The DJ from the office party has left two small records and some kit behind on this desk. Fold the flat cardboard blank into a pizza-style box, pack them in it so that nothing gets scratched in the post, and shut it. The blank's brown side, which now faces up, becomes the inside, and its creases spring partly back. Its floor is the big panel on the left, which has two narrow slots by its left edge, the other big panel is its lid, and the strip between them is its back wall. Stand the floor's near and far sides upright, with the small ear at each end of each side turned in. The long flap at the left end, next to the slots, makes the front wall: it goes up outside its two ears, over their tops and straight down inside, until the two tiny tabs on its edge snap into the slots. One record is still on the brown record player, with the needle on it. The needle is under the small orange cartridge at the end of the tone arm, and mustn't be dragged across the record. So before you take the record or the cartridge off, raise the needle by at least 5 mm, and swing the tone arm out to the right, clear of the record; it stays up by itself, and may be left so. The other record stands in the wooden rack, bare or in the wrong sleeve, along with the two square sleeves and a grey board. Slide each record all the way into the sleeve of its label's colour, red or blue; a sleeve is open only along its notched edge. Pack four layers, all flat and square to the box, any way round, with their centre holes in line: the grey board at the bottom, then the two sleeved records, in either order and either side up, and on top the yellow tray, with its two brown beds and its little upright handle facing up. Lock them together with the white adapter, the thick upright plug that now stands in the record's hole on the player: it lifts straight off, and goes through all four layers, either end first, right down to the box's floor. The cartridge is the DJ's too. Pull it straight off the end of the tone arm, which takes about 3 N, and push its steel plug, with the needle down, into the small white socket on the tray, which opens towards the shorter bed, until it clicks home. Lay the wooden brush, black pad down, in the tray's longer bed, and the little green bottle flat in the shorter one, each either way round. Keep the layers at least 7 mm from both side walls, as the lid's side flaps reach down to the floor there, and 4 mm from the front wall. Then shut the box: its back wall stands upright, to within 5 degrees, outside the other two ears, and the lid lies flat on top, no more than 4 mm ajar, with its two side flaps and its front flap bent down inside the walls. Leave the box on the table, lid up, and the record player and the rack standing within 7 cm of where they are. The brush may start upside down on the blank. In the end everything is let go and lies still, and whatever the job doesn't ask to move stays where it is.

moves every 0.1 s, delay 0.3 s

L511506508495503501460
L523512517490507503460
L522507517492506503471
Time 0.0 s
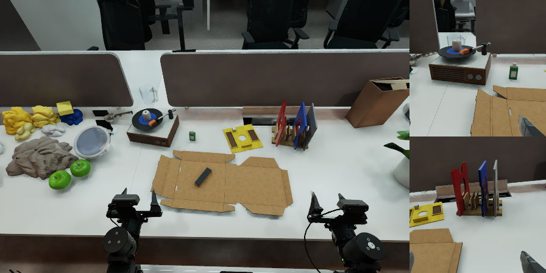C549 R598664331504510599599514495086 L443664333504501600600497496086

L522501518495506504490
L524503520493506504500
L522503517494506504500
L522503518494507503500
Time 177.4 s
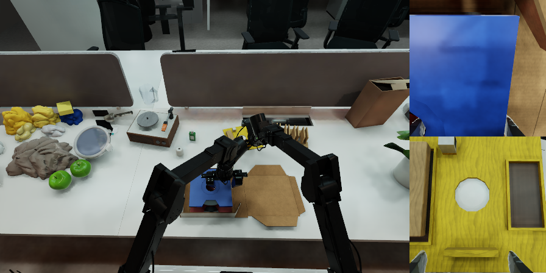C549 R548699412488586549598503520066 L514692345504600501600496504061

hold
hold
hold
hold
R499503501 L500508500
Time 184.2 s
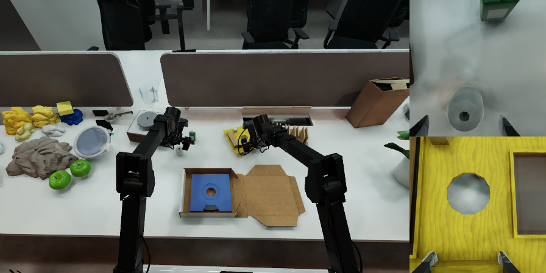C549 R551698407486587546596501529050 L465694398513594533597495475054

R510495473500482501490 L499507499
R508495479499486501490 L499505499
R509494479500485501490 L500502500
R510497470499481500490 L500501500
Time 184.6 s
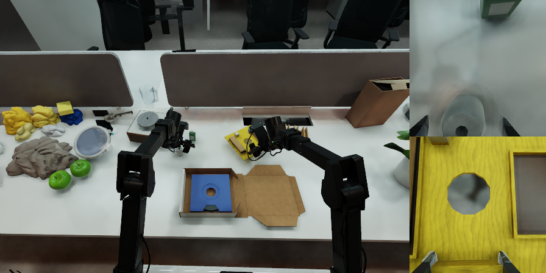C549 R556694398477587543588500547050 L466698398513593534597495475054

R507498476499485501490
R509498476500484501490 L499501499500500501460
R509500469499481501490 L499500499500500501460
R507501475498485501490 L499501499500500500460
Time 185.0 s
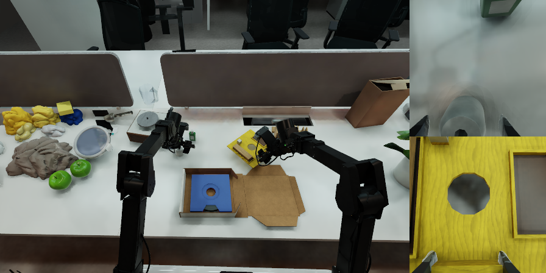C549 R561692390470587539579500562050 L466699398513593534597495475054

R509502474499484501490 L499486499500500500464
R509504467498481502490 L500471499500500500464
R507503473498485502490 L500473499500500500464
R508505473498484502490 L500484499
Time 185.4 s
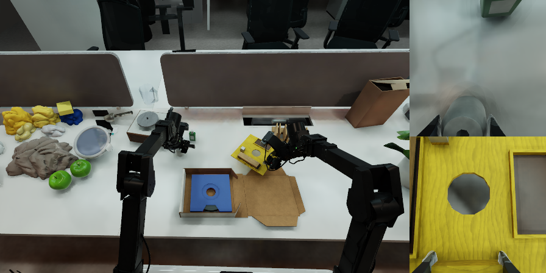C549 R565691382464587534567498574050 L466699398513593534597496475036

R508507467498481502490 L499495498
R506506472497485503490 L499497498
R508506471498484502490 L500497499
R508507467498481503490 L500497500
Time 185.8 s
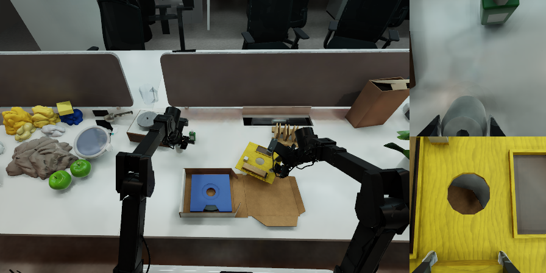C549 R569691373459587527553498585050 L466692398513593534597496475036

R506506472497485503490 L500497500
R506508471497485503490 L500497500
R506508469498483504490 L500497500
R506508471497485504490
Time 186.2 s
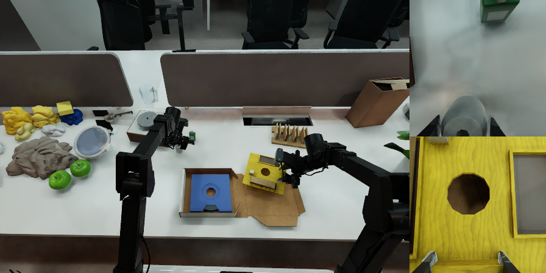C549 R574693363456588519536498593050 L465692398513593533597496475036

R502511479497486504490
R498514484497487504490
R498517484496489504490
R498515485496491504490
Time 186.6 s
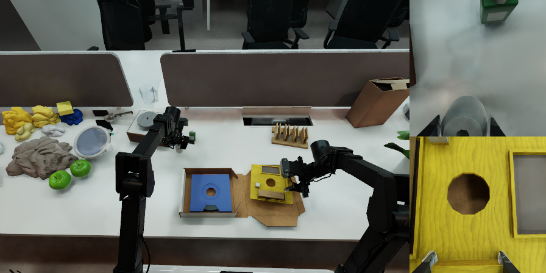C549 R578696356454588512520498598050 L465692398513593534597496475036

R497511488496493504490
R496509490496496504490
R495510491496498504490
R495510492496499504490
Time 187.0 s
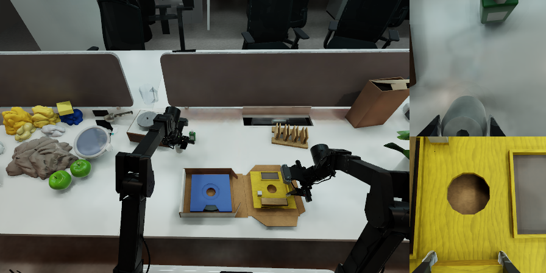C549 R579700353454588506508497600050 L465692398513593534597496475036

R496509494496500504490
R496508494496500504490
R496509493496500504490
R496508493496499503515
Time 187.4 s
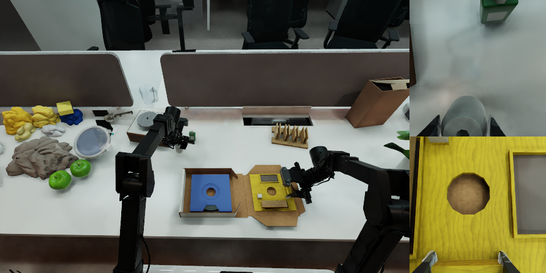C549 R578703352453588505506497600050 L465692398513593534597496475036

R497507493496499503515
R497505493496499502513
R497504493496500502500
R497504493496500502500
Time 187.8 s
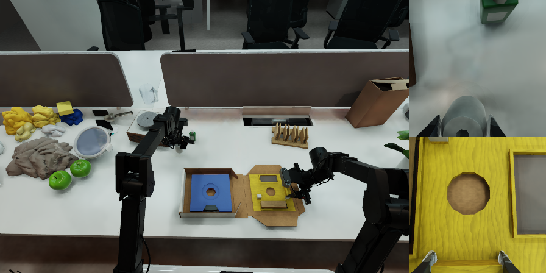C549 R578704352452588505506497600056 L465692398513593534597496475036

R497504493496500502500
R498504493496500502500
R498502495497500502500
R499501497
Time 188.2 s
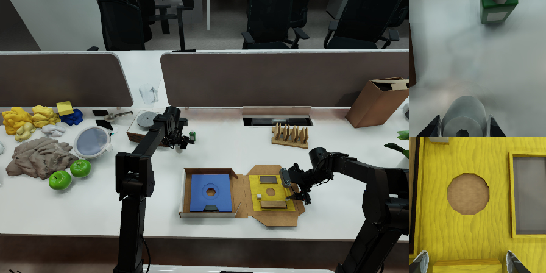C549 R578705352452587505506497600063 L465692398513593534597496475036

hold
hold
hold
R500495499
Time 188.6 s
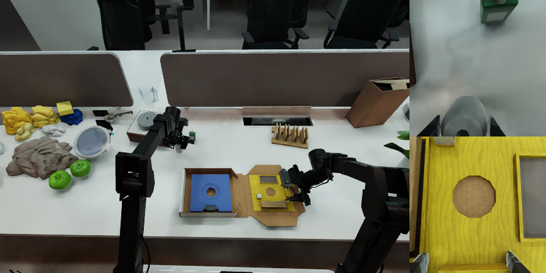C549 R577705351450587503506500600063 L465692398513593534597496475036

R500490499
R500487500
R500487502
R500488503
R500489502
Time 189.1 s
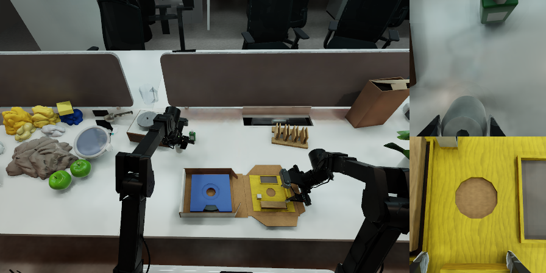C549 R577704350450587501506502600063 L465692398513593534597496475036

R500490502
R500493503501508500460
R500495503501516499460
R500496505501521499471
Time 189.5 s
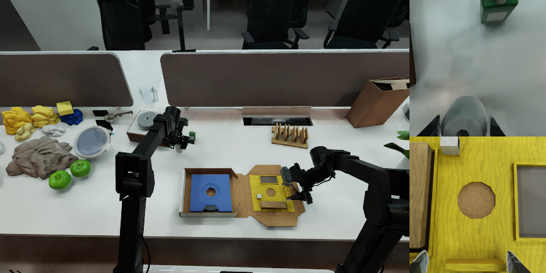C549 R577701350450587501506502600063 L465692398513593534597496475036

R501497507501523499490
R502498507501524499500
R502497507501524498500
R502497508501524498500
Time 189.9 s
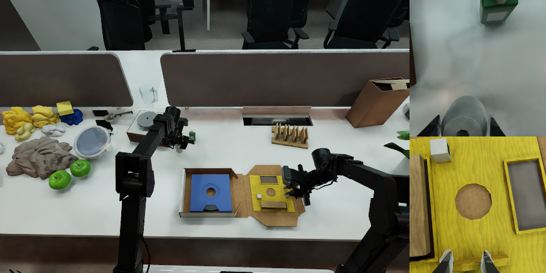C549 R577700349451587509523504597023 L465692398513593534597496475036

R502497508502524498500
R503497507502524499500
R502496508502524499500
R503496508501525499500
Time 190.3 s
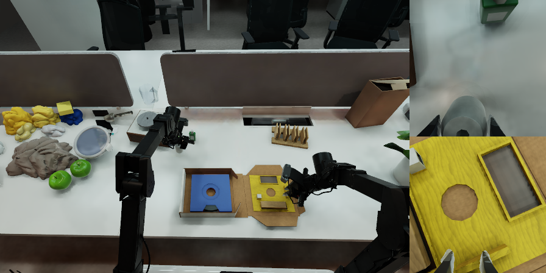C549 R578700349457588520550504587022 L465692398513593534597496475036

R503496508501525498500
R503495508502525498500
R503495508502525499500
R503495508502525499500
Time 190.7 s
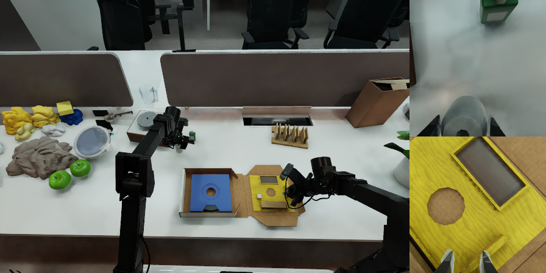C549 R578700349465589530572505569022 L465692398513593534597496475036

R504495508502525499500
R503495508502525499500
R504495508503525499500
R504495507503525499500
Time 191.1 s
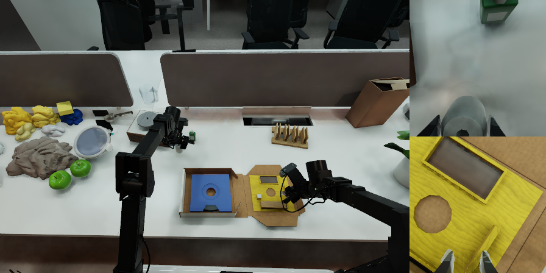C549 R579700349477590537589504546022 L465692398513593534597496475036

R504495507503525499500
R503494507502525499500
R504494507502525499500
R504495507503517499500
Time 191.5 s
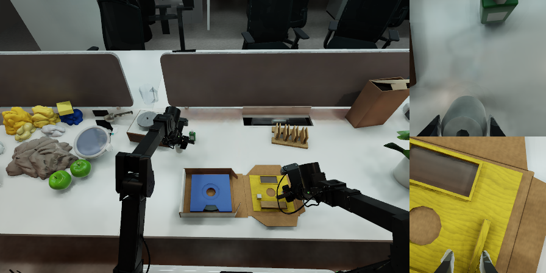C549 R579701349489591540598503520022 L465692398513593534597496475036

R504496506503509499500
R503495506503504499500
R502496505503502498500
R502496506503502498500
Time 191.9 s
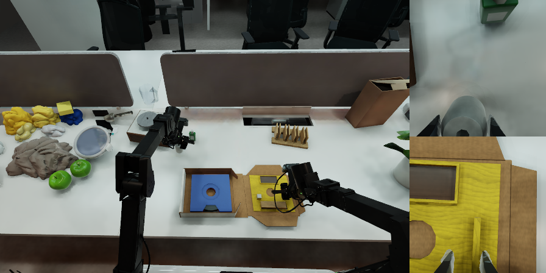C549 R579700349499591541600502497022 L465692398513593534597496475036

R502496506503502499500
R501496506503501499500
R501497504
R501498502
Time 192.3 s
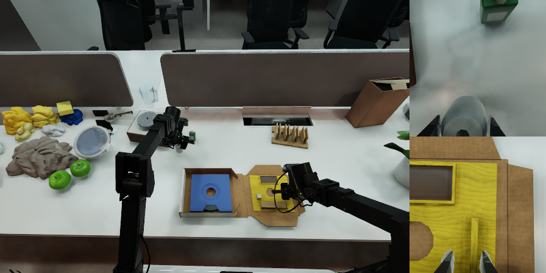C549 R580700349501591541600501495022 L465692398513593534597496475036

R500499501
hold
hold
R502501500500501501500
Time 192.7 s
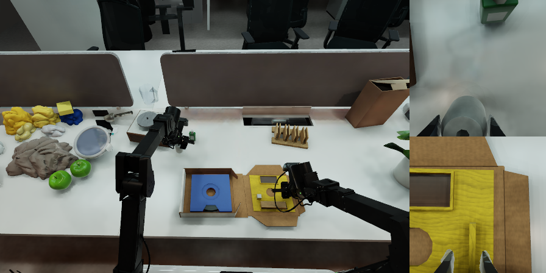C549 R580699350502590543600501494022 L465692398513593534597496475036

R504503500501503501500
R503505500
R502506500
R501511502
R501518502
R501517501
R501511501
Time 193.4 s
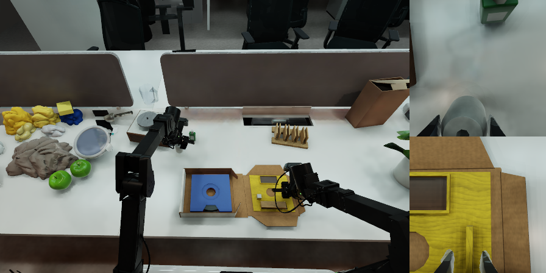C549 R581701351502589545600502493022 L465692398513593534597496475036

R501505501
R501503500
R501503499499500500478
R501503498499500500478
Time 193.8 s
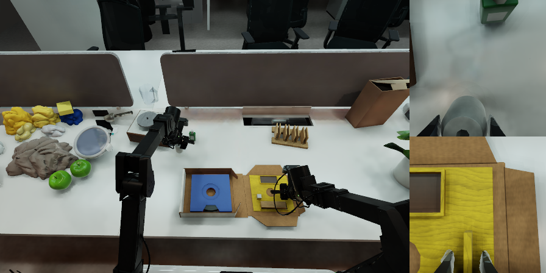C549 R581705351502589545600502492022 L465692398513593534597496475036

R501502498499500500490
R501502499499500500495
R501502499499500500495
R501502499499500500495
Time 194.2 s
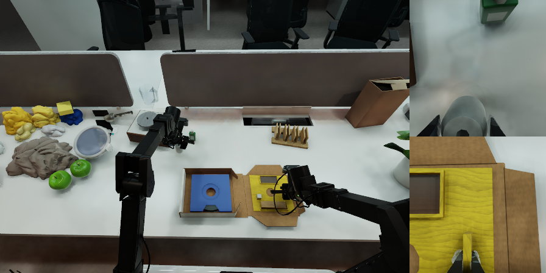C549 R581705351502589545600502492006 L465692398513593534597496475036

R500491499
R500480498
R490472500500492500495
R479468505501483500495
R467475506501477501495
R461480505500476501495
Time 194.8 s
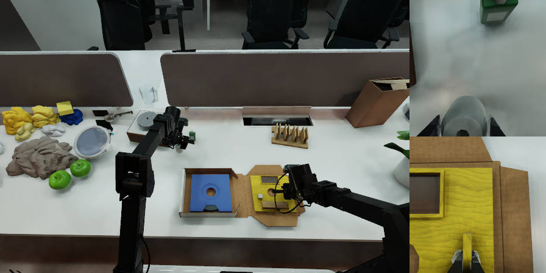C549 R581702351502590543600501493006 L465692398513593534597496475036

R472488503500484501495
R472489504501484500495
R468488505501482500495
R472488505501485501495
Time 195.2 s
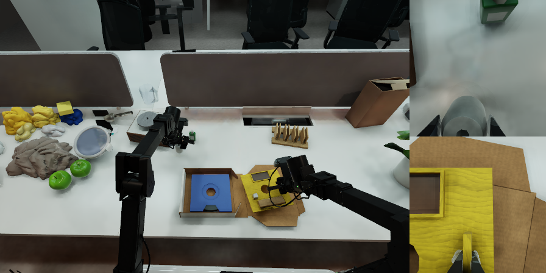C549 R571694353492590543599501517006 L465692398513593534597496475036

R471488504501484501495
R467488505500481500495
R471489504501485501495
R471489503501484501495
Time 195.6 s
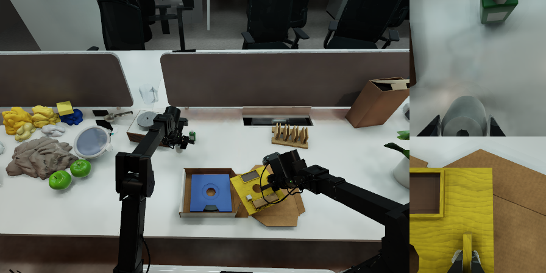C549 R562691355485590541594500534006 L465692398513593534597496475036

R467489504500482501495
R471490503500485502495
R470492502500484502495
R466492503500481501495
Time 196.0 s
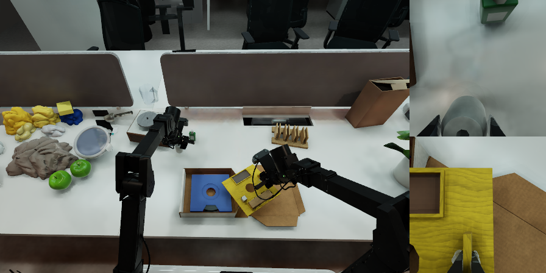C549 R552689358478590537586500551006 L465692398513593534597496475036

R470492502501484501495
R469493501501483502495
R465494503500481501495
R471494502500485502495
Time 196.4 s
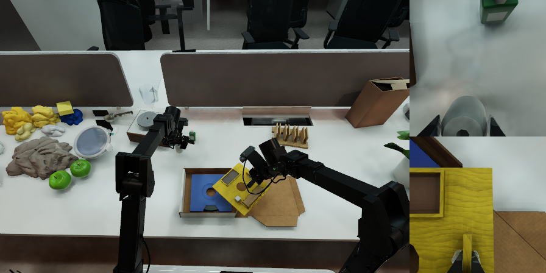C549 R542687360471590532574500567006 L465692398513593534597496475036

R470496500500483502495
R466497502500481501495
R470496500500484502495
R469496498500483502495
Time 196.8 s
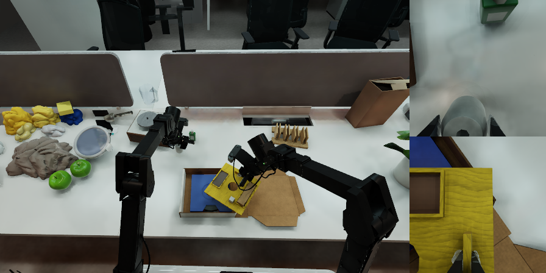C549 R532687362466590526560500580006 L465692398513593534597496475036

R466496502500481501495
R471497500500485502495
R474497496499485502495
R475496499499486502495
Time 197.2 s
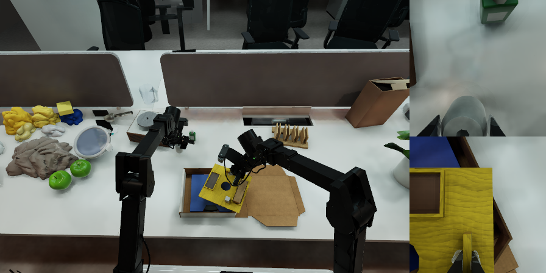C549 R521687364462590519544500590006 L465692398513593534597496475036

R474496500500485502495
R480497495499489502495
R484498495499490502495
R486498497499491502495
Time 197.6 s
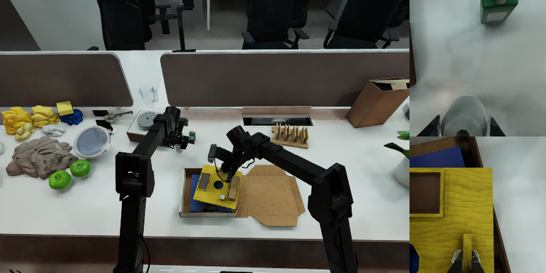C549 R512688366459590512528500596006 L465692398513593534597496475036

R486499497499491502495
R488498496499492502495
R488498495499493502495
R488497495499493502495
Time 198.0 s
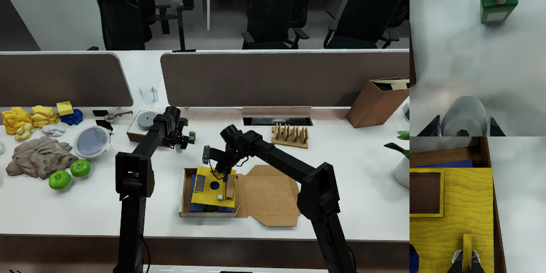C549 R507690367458591508517500598006 L465692398513593534597496475036

R488497495499493502495
R490497495499494502495
R492495495499496502495
R494494495499497503495
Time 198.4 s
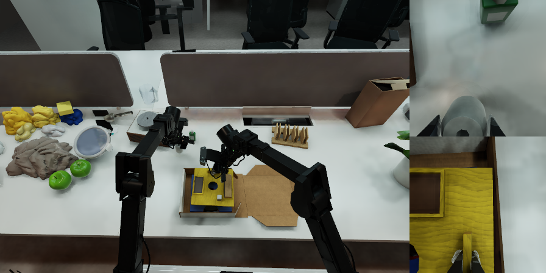C549 R505692367458591505510500599006 L465692398513593534597496475036

R495493495499498503495
R495494495499498503495
R495493496
R495493496
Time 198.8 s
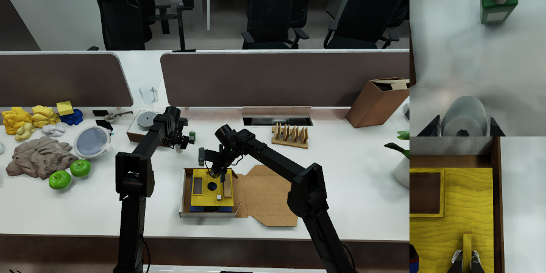C549 R504692367458591503507500600006 L465692398513593534597496475036

R496493497
R497494498
R498495499
R499496500
